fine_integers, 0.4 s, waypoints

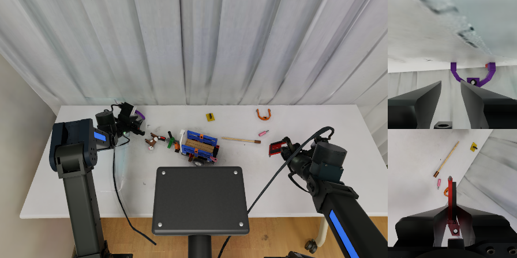R 338 -269 211, 75 14 -64, 49 53 69, 12. L 565 263 37, 76 -41 -50, 48 88 -1, 28. Camera 21 13 852, 52 1 -85, 2 -100 0
33791,-26894,21088,10678,21101,6658,1244,56502,26279,3743,5146,20460,-3048,2780

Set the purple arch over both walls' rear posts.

33755,-27225,21163,10782,20917,6556,0,58789,25195,956,5113,20450,-2921,2792
